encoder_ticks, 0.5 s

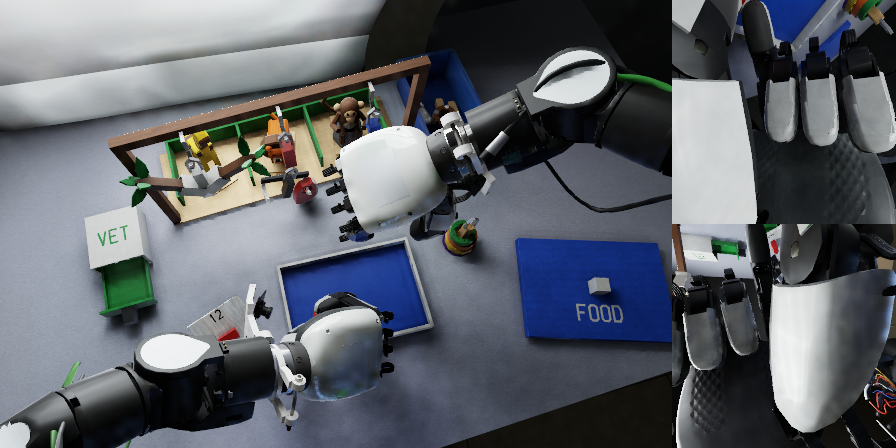R joints -18 -70 80 -105 54 13, 409 -76 113, -26 4 -97, -14 -99 -1, 42, tips 22 108 81, 26 43 89, 23 74 8, 41 72 -2, 58 70 -13. L joints 43 -71 53 75 -23 49, 323 17 26, 2 -2 -100, -7 -100 2, 16, tips 35 -93 68, 36 -55 75, 15 -76 6, 30 -74 -6, 46 -72 -18. Camera 225 27 636, 36 -7 -93, -20 -98 0
1838,1253,2962,859,2665,2193,42,22,108,81,26,43,89,23,74,8,41,72,-2,58,70,-13,2535,1244,2657,2903,1789,2611,16,35,-93,68,36,-55,75,15,-76,6,30,-74,-6,46,-72,-18

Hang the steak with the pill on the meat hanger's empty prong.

1838,1253,2962,859,2665,2193,40,22,108,81,26,43,89,23,74,8,41,72,-2,58,70,-13,2520,1354,2594,2902,1763,2624,25,35,-94,68,36,-55,75,15,-76,6,30,-74,-6,46,-72,-18
